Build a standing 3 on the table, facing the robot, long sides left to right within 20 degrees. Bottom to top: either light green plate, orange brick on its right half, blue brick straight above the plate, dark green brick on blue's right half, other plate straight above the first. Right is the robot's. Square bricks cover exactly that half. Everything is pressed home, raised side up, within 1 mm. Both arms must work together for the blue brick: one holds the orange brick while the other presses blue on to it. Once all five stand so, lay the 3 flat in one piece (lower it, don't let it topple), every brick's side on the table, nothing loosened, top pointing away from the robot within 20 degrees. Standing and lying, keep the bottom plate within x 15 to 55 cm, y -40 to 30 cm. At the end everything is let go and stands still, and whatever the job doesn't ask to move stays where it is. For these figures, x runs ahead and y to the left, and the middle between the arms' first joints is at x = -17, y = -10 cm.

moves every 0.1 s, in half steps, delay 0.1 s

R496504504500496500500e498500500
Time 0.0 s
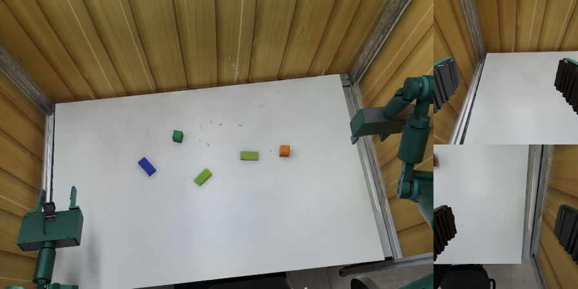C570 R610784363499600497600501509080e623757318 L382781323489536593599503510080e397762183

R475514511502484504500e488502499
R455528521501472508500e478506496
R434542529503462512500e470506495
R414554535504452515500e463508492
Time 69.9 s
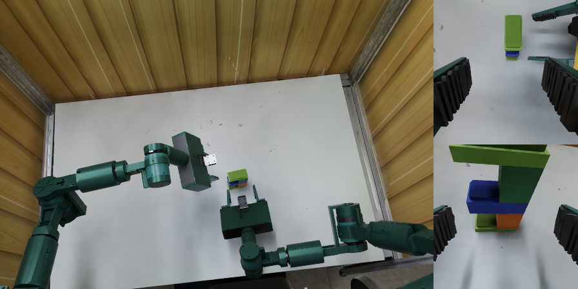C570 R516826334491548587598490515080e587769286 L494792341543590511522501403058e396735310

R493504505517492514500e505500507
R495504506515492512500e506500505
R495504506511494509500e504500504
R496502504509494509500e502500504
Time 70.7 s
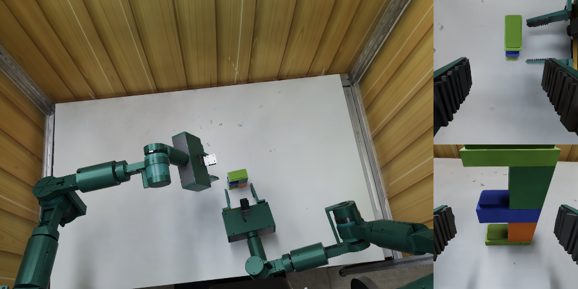C570 R514826335479535591597500522080e588768287 L494792341543590511522501403058e396735310

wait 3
R496508520502500500500e496496504
R492522557502498500500e490490517
R493524566e491488523
R496510536e496492514
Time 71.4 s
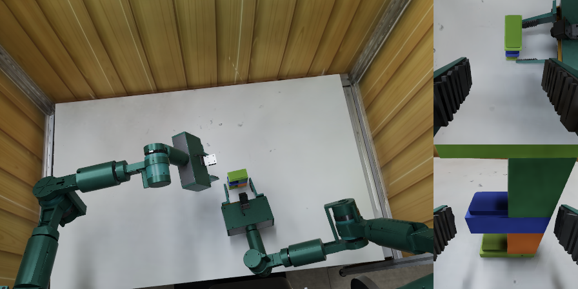C570 R513830345478534592597499523080e587767289 L494792341543590511522501403058e396735310

R499502508
hold
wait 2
R500498500500500500495
R500500500500500500495
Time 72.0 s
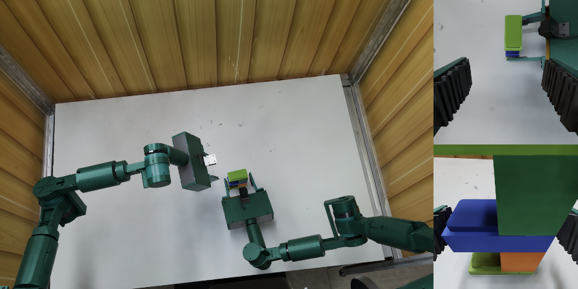C570 R513830346478534592597499523077e586767290 L494792341543590511522501403058e396735310

R500500500500500500495
R500500500500500500495
R500500500500500500495
R500500500500500500495
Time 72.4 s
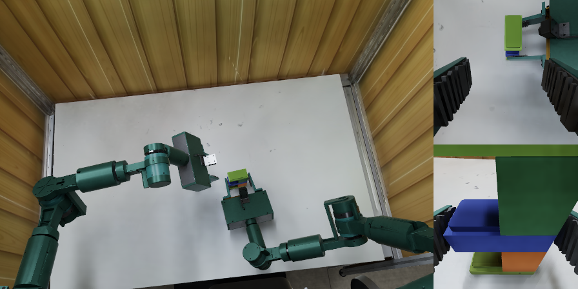C570 R513830346478534592597499523071e586767290 L494792341543590511522501403058e396735310

R500500500500500500495
R500500500500500500495
R500500500500500500495
R500500500500500500495
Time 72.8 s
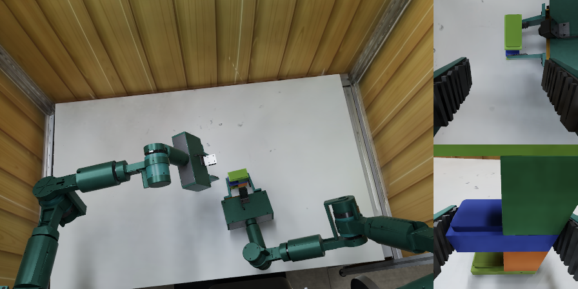C570 R513830346478534592597499523065e586767290 L494792341543590511522501403058e396735310

R500500500500500500495
R500500500500500500495
R500500500500500500495
R500500500500500500508
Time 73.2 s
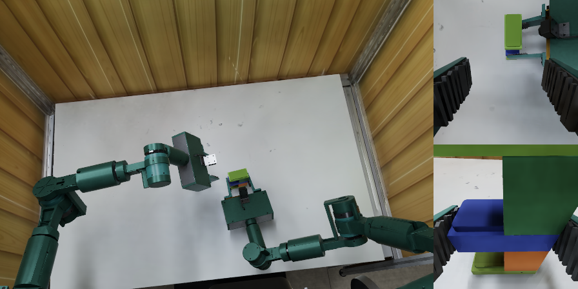C570 R513830346478534592597499523064e586767290 L494792341543590511522501403058e396735310

hold
hold
hold
R500480500
R500460500
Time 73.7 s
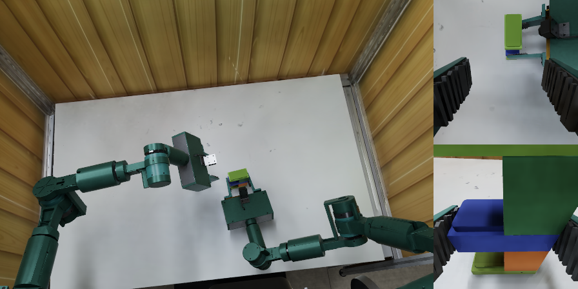C570 R513829345478535591597500523064e588766292 L494792341543590511522501403058e396735310

R508466501484502498500
R516482504468502495500
R519484508462504494500
R520484504462504494500
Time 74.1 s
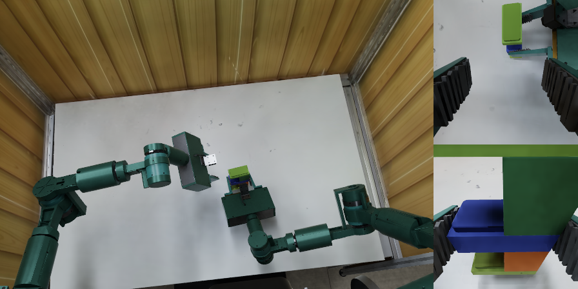C570 R515824345481552583597501522064e593764300 L494792341543590511522501403058e396735310

R518484504464504494500
R518484504464504494500
R518482504462504494500
R518484504462504494500
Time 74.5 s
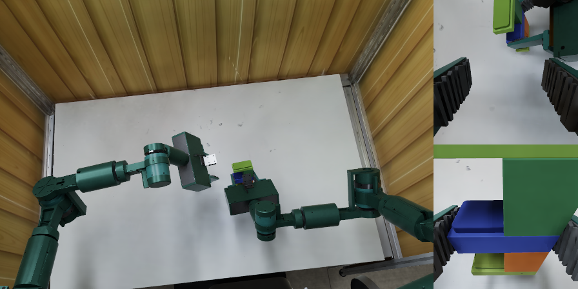C570 R519820345486576564598502519064e597758310 L494792341543590511522501403058e396735310

R516484504464504494500
R518484504462502494500
R518482504462502494500
R518482504464504494500
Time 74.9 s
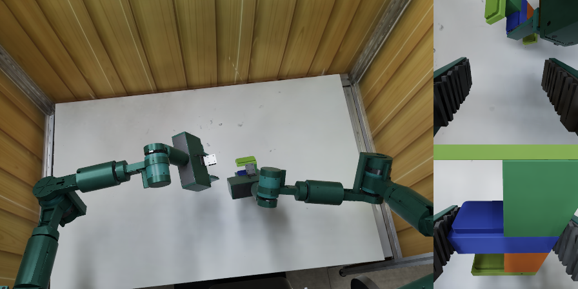C570 R522817346490590543598503517064e598753317 L494792341543590511522501403058e396735310

R516482502462504494500
R516482502463504492500
R516482502465504492500
R514482500462504494500
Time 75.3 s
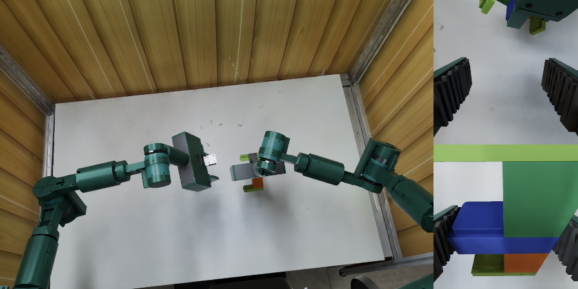C570 R525814346496598518599501514064e596747323 L494792341543590511522501403058e396735310

R514480500462504494500
R514480500462504494500
R514480500462504494500
R514480500462504494500
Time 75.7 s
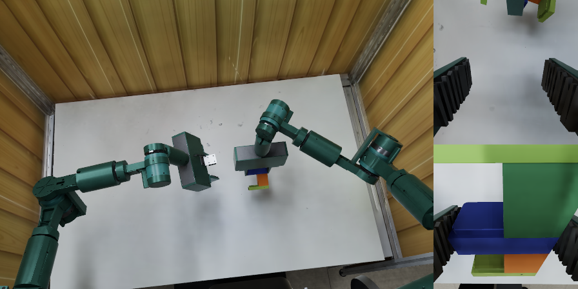C570 R529811346501599489599500511064e591739327 L494792341543590511522501403058e396735310

R514478500462502494500
R512478499464502494500
R504486500480502496500
R498494500
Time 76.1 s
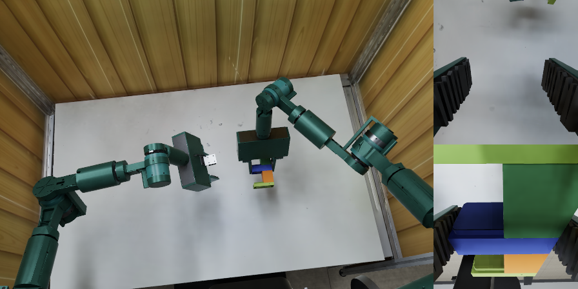C570 R532807346505594467599498510064e584731329 L494792341543590511522501403058e396735310

hold
hold
hold
R514518504500502502500e512514497
R547566515500502504500e533546490
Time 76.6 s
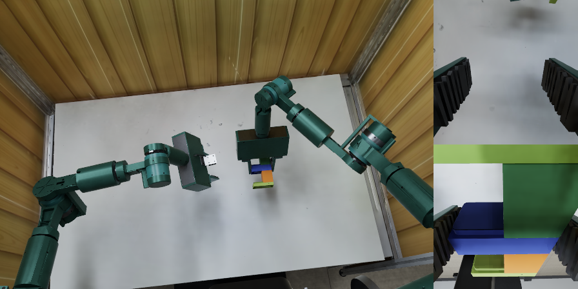C570 R531808346504594467600500510064e585733328 L494792341543590511522501403058e396735310

R592620526e553574480
R628646526e566584469
R637636515502502498500e568578467
R602592505502500496500e553552476
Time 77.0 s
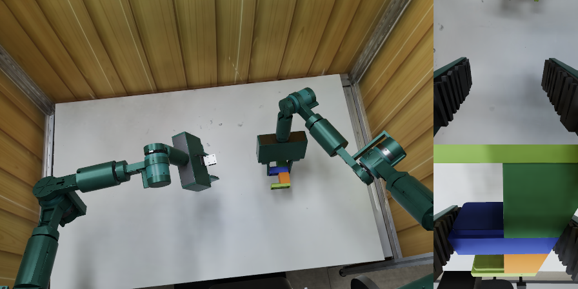C570 R556835351504594467600500510064e593744325 L494792341543590511522501403058e396735310

R542536501e519518490
R506506501
hold
hold
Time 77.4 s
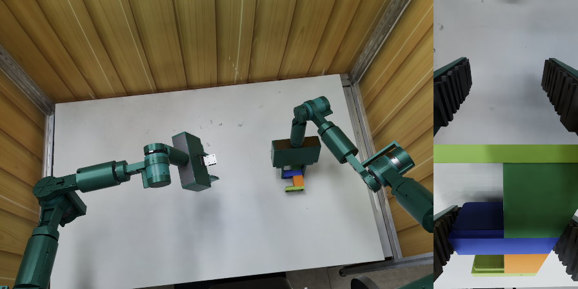C570 R561840351505595468599499510064e598749322 L494792341543590511522501403058e396735310

hold
R500502500
R500504500
R500504500
R500504500
R500506500
hold
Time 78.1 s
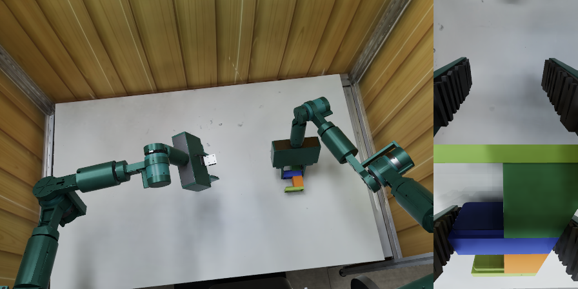C570 R561841350504594468599499510064e598749322 L494792341543590511522501403058e396735310

R500502500
R500504502
R500504502
R500504500
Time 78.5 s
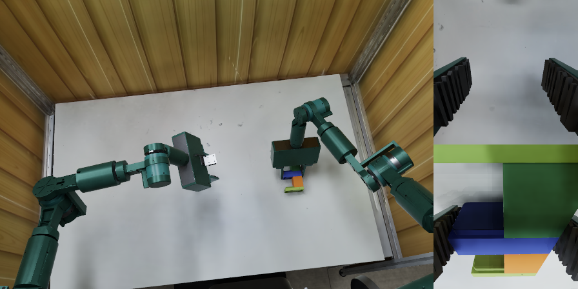C570 R561841351504594468599499510064e598748322 L494792341543590511522501403058e396735310

R500504500
R500504500
R500504500
R500504500
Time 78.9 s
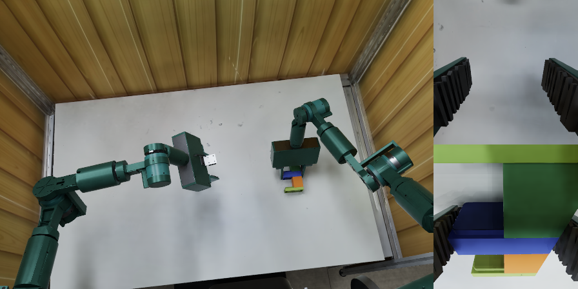C570 R561842351504594467599499510064e597748323 L494792341543590511522501403058e396735310

R500504500
R500500500
R500500500
hold
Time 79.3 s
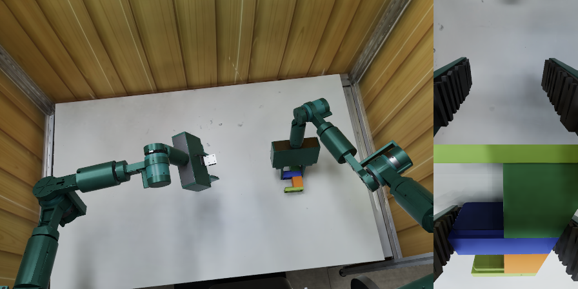C570 R561842351504595468599499511064e597748323 L494792341543590511522501403058e396735310

hold
R500500500500500500516
R500500500500500500516
R500500502500500500509
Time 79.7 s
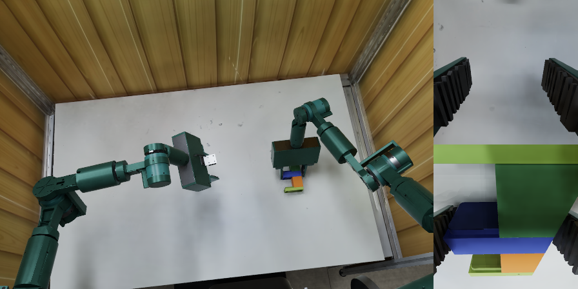C570 R563842351506594468599498511079e597748323 L494792341543590511522501403058e396735310

hold
hold
hold
hold
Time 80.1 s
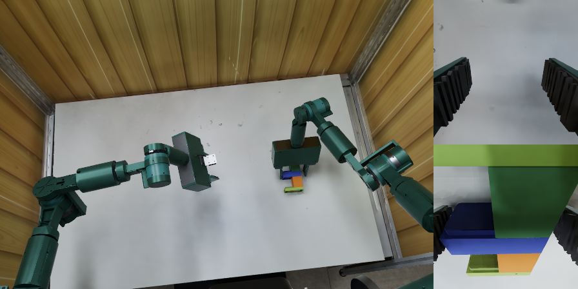C570 R563842351506594467599498511079e598748323 L494792341543590511522501403058e396735310

hold
R498472500
R498442500
R500420496
R504410498
R502448498
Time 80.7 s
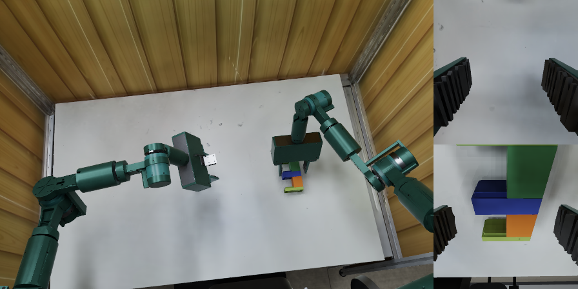C570 R561827351504595468599499510080e601749323 L494792341543590511522501403058e396735310

R502488498
hold
hold
hold
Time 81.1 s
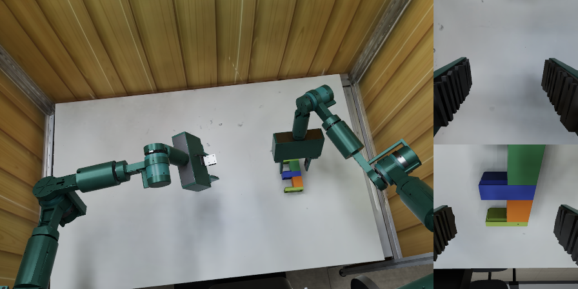C570 R560825351504595468599500511080e603749323 L494792341543590511522501403058e396735310

hold
hold
hold
hold
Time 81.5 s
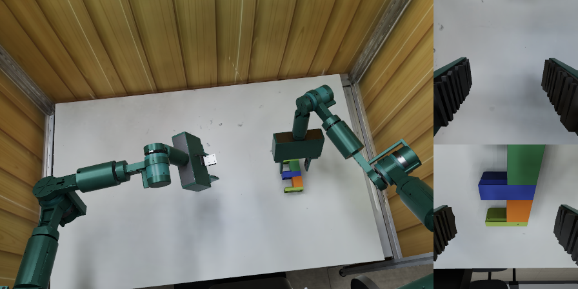C570 R560825351504595468599499511080e603749323 L494792341543590511522501403058e396735310

hold
hold
hold
hold
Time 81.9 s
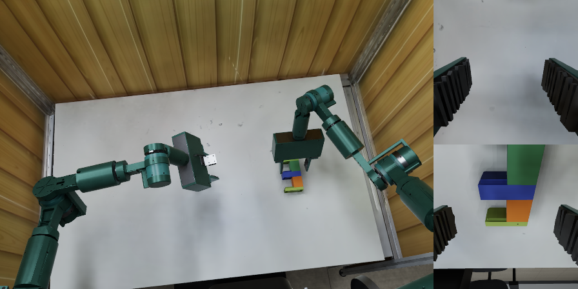C570 R560825351504595468599499511080e603749323 L494792341543590511522501403058e396735310

hold
hold
hold
hold
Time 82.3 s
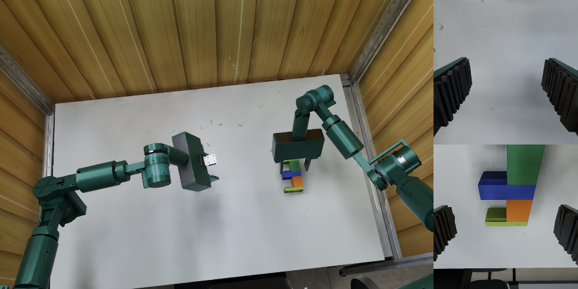C570 R560825351504595468599499511080e603749323 L494792341543590511522501403058e396735310

done
